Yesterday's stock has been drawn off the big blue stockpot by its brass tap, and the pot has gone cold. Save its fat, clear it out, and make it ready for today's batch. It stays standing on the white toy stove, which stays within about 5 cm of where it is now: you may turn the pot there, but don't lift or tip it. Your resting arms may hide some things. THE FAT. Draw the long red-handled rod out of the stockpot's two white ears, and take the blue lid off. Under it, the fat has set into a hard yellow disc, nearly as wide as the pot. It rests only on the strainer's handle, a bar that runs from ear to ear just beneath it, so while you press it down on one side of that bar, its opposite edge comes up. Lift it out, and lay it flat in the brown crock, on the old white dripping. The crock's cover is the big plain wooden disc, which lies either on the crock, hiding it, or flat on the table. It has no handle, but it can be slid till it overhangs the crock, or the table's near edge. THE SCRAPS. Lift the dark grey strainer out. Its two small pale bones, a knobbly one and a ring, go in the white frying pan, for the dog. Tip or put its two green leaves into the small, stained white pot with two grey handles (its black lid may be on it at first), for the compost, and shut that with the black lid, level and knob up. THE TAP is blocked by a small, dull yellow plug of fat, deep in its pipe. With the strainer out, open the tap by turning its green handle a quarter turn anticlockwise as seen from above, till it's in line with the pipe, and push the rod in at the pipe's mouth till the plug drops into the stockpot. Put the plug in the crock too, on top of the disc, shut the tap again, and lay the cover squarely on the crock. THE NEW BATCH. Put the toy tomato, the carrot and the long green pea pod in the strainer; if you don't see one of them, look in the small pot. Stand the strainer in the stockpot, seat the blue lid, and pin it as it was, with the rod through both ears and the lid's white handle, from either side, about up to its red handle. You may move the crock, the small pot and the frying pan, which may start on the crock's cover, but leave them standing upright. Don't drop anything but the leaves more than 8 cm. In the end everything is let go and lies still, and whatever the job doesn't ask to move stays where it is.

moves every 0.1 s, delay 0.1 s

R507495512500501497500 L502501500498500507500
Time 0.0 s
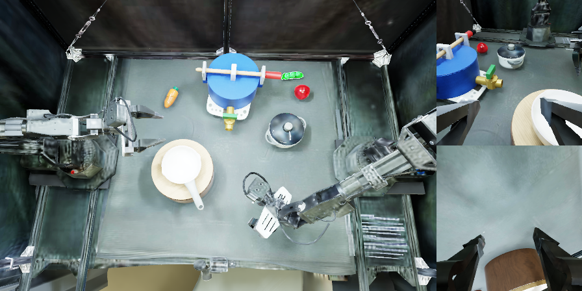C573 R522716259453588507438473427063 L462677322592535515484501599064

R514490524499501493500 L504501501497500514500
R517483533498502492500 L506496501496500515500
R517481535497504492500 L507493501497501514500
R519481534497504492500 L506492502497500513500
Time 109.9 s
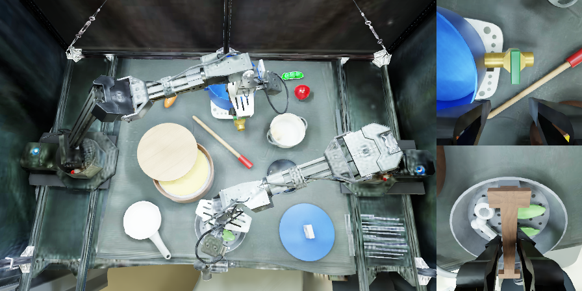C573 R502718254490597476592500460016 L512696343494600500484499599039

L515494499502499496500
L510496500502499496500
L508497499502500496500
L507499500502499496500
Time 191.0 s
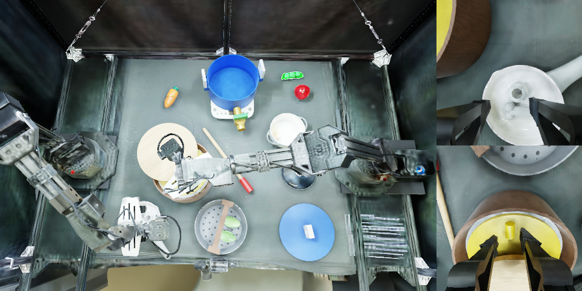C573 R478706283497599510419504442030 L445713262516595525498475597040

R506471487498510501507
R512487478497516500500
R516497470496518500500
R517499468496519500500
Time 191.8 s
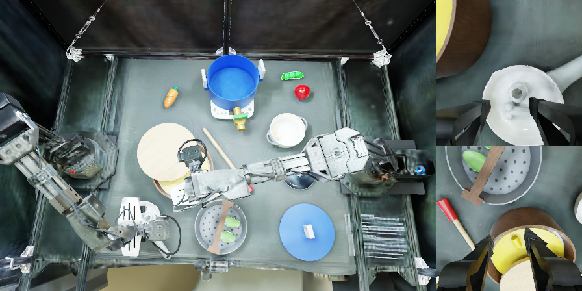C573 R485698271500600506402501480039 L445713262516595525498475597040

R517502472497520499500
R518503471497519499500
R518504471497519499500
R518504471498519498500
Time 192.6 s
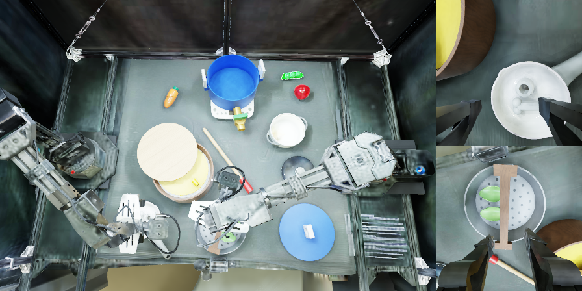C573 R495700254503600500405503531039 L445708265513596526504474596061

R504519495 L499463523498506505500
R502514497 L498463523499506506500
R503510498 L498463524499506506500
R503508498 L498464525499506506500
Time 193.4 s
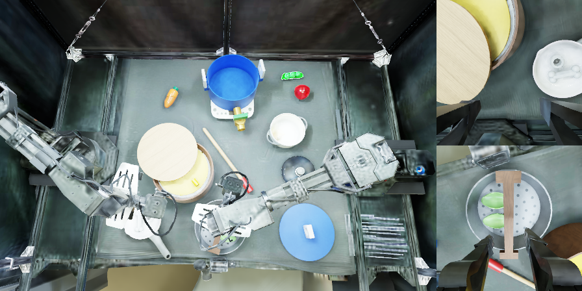C573 R496704253503600499406503534039 L444688279505597523524477594062

R502506497 L498483522498504503500
R502506497 L498488524498504502500
R502506497 L497491530497507503500
R502506497 L496491540497507504500
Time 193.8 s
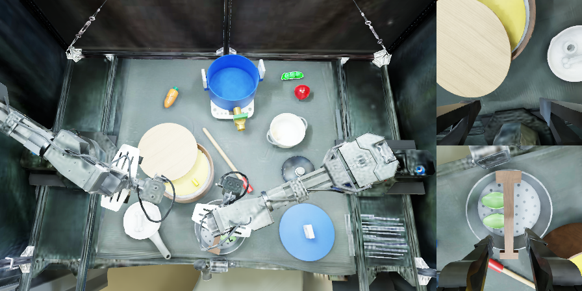C573 R496704253503600499406503534039 L444681288503598521533479592062

R502506497 L497496529498503503500
R502506498 L496501528498503503500
R502506498 L495503531498506503500
R502506498 L494503541497506503500
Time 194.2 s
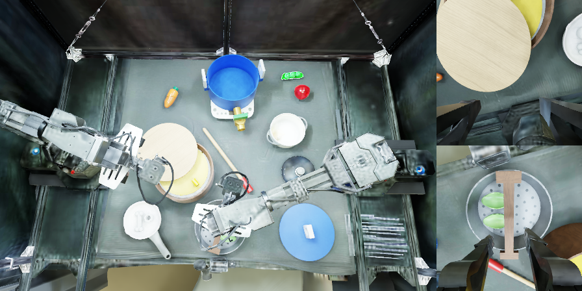C573 R496704253503600499406503534039 L443679299501598518541483590062

R502506498 L495503528498503502500
R502506498 L496504528497503503500
R502505498 L496504530497507503500
R502506498 L495504540496506503500
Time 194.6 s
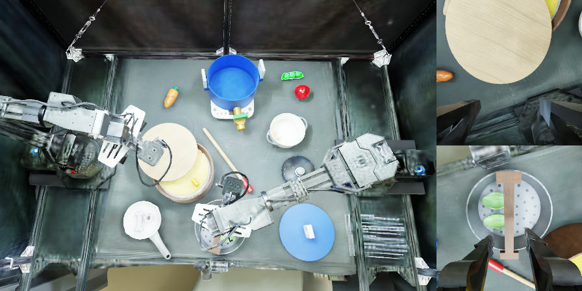C573 R496704252503600499406503534039 L442679311500599516548486586062

R502506498 L496503527497503502500
R502506498 L496508526497504502500
R502506498 L497513528496509503500
R501505499 L495516536495508503500
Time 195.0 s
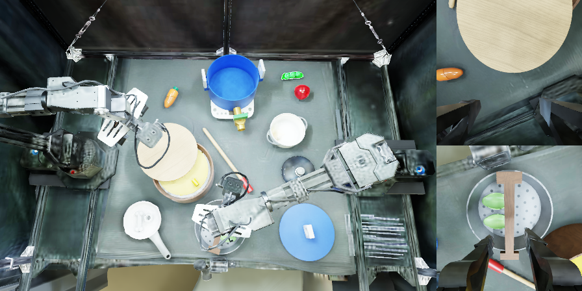C573 R496704252503600499406503534039 L441680322499599513556490582062

R501503499 L496528529495508503500
L497538519495509502500
L498543512495510501500
L498542507495508501500
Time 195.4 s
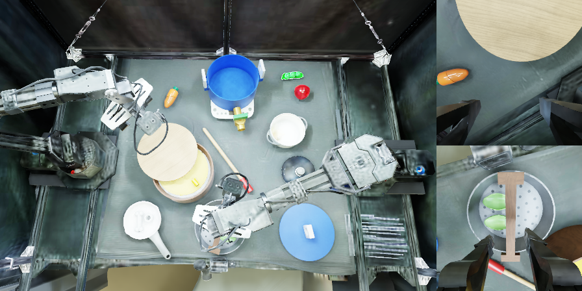C573 R497705252504600499406504534039 L440689331498600509566494575062

L498537502496505501500
L498532498497504500500
L499527497497504500500
L498522498497503501500
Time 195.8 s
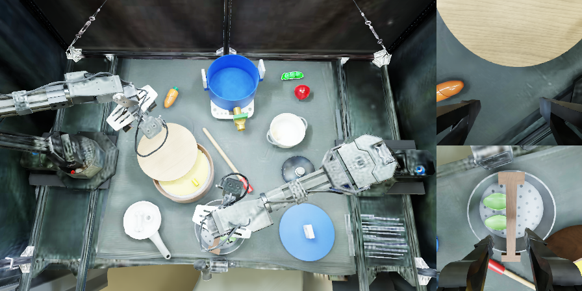C573 R497706252504600499406504534039 L440700332500600507572495569062

L498516498497502501500
L497514498
L497514498
L497514498498501501500
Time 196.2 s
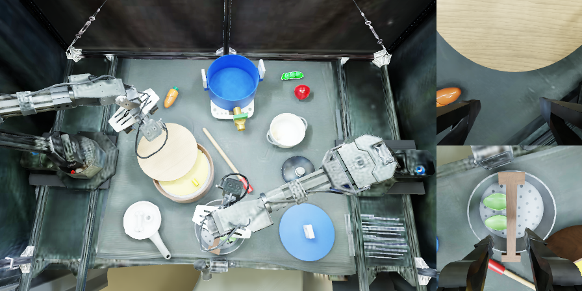C573 R497706252504600499406504534039 L441704332500600506574496567062

L497514498498502501500
L497514498497501501500
L498513498
L497510498
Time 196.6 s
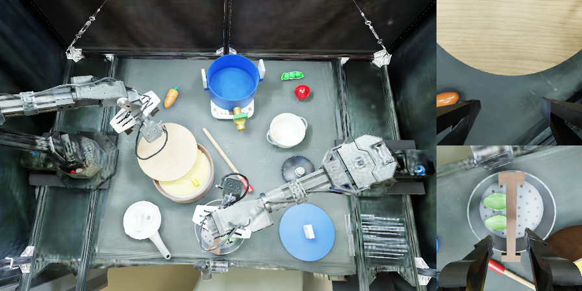C573 R497706252504600499406504534039 L441707332501600505576496565062

L497507498
L497506498
L497506498
L496505498
L496505498
L497505497
L497505497
L497505497
L497505497
L497505497
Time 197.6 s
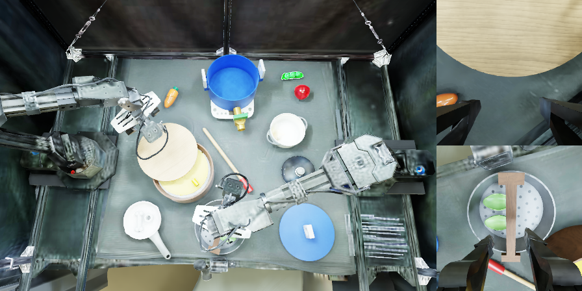C573 R497706252504600499406504534039 L440708332501600504575496566062

L498504498
L498503499
L498503499
L498503499
L498503499
L498503499
L498503499
L498503499
L498503499
L498503499
L498503499
L499502499
hold
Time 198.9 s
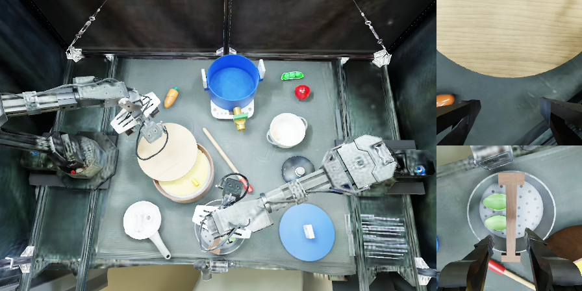C573 R497706252504600499406504534039 L440709332500600503575498566062

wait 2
R500511499 L503507495500501500500
R500523499 L508512491
R501530500 L512510486
R502530500 L515505483
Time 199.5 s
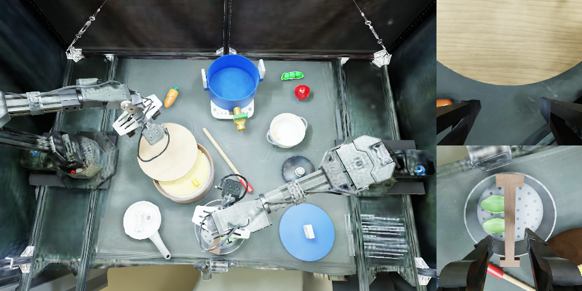C573 R496709252503600499406504534039 L441711330500600503575498566062

R503524501 L516501482
R503520501 L517499482
R503512501 L519497483
R503508501 L520497482
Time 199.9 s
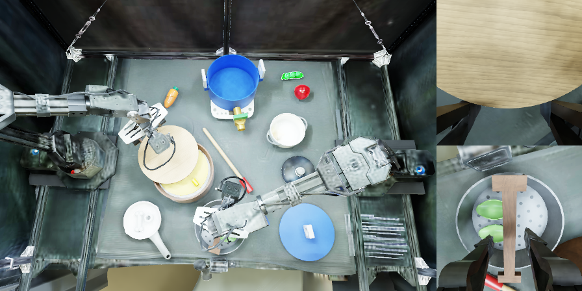C573 R496716251503600499406504534039 L445713324499600503575499566062

R503505500500501499461 L520497481
R503504501500501499461 L521497481
R503504501501501499475 L519497483
R503504501501500499485 L517497485
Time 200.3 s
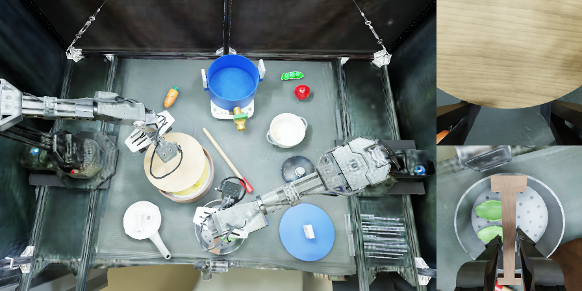C573 R496716251503600499406504534016 L450713319498600503575499566062

R503504501500500499485 L514497488
R503505501500500499485 L513496489
R503505501 L513496490
R503504501 L513496489
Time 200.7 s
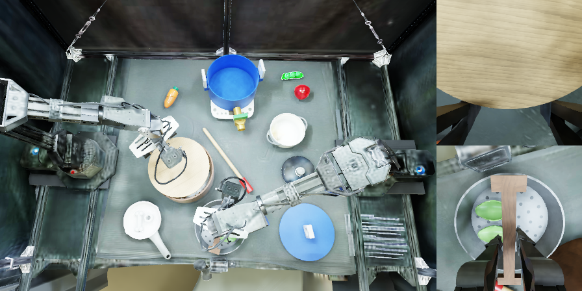C573 R496716251503600499406503534016 L453713315498600503576499566062

R504504501 L510496492
R504505501 L507496494
R504492502 L506496497
R504478502 L505497497
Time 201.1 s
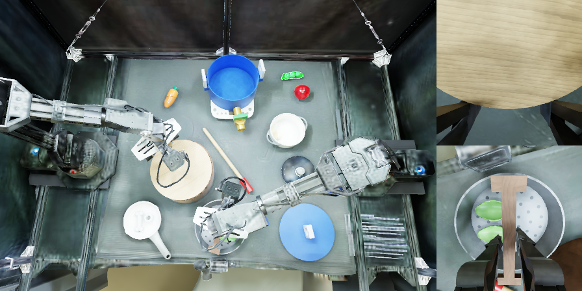C573 R496716251503600499406504534016 L455713313499600503576499565062

R509469511499498500490 L501494503
R512462519497496503490 L496492508
R515461523496495504490 L492490512
R520461535496494505490 L489478515
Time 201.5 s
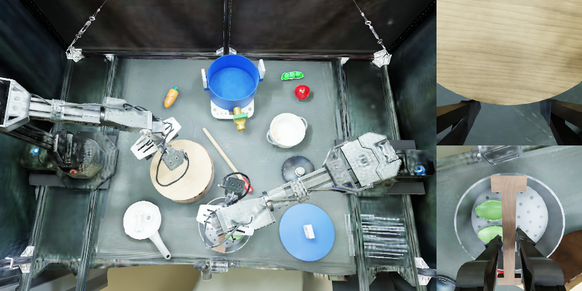C573 R500709254504600498405505530016 L454712314499600503576499565062

R524459542495492505490 L487467515
R525463542495492505490 L491468512
R523470539496494505490 L497474508
R522476535497494504490 L499479506
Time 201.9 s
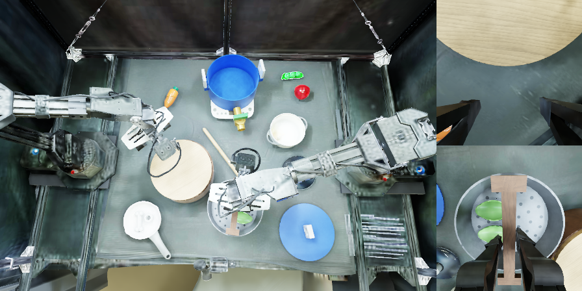C573 R508696266499600493402501520016 L449705319498600503576500565062

R515484523497496503490 L501484504
R516488524498496503490 L503489502
R519490528498495504490 L504492501
R523489535498495505490 L504493501
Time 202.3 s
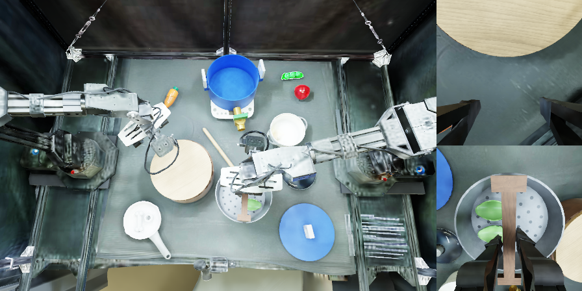C573 R514690274496599490401498512016 L448702320498600503576500565062

R516493528499498504490 L504494501
R517497527499498504490 L504494501
R520500529499495504490 L504494501
R523500535499495505490 L504494501
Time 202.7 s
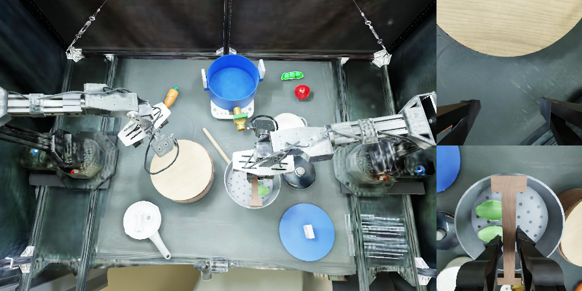C573 R520688283492599488400492506016 L448702320498600503576500565062

R516501528499498503490 L504494501
R516502527500498504490 L504494501
R520504529500496504490 L504494501
R523503535500495505490 L504495501
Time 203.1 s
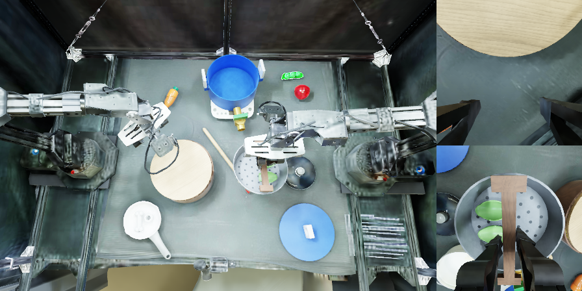C573 R527687293487598488401487501016 L449701320498600503576499565062

R516504527499498503490 L502497501
R517506526500498503490 L501498500
R520508527501496504490
R523508534501496505490
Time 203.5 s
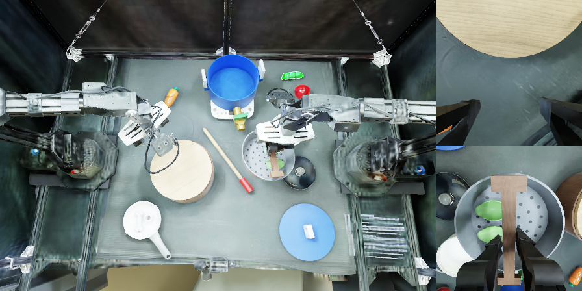C573 R533687302483598487402482494016 L449700320500600503576498565062

R516507527501499503490
R516509526501499503490
R519511527502497505490
R523512534502497505490
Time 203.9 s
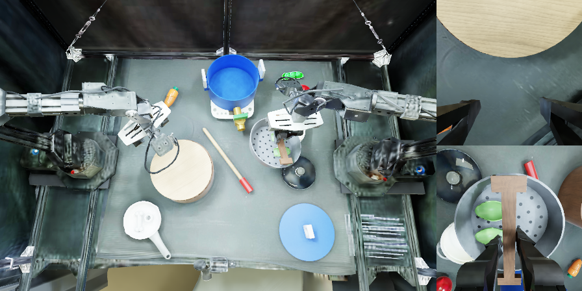C573 R539689312478597489403477489016 L450700320500600503576498565062

R517510526501499503490
R516509525501499505490
R517510527501497508490
R516509526501499507490
